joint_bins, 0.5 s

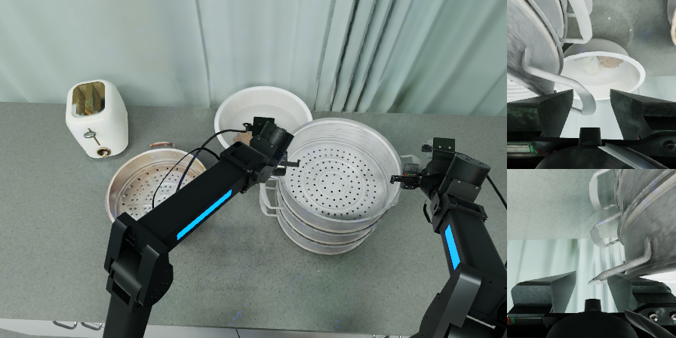R joints -26 93 60 -3 -17 -11, 441 -409 244, 81 -7 -59, 9 100 0, 41. L joints -38 122 108 -40 -21 -25, 473 -31 238, 63 -5 -78, 10 99 1, 44. Camera -5 -17 949, 54 1 -84, 0 -100 -1

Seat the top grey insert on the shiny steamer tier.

128 128 127 130 128 128 0 128 128 129 126 128 128 0
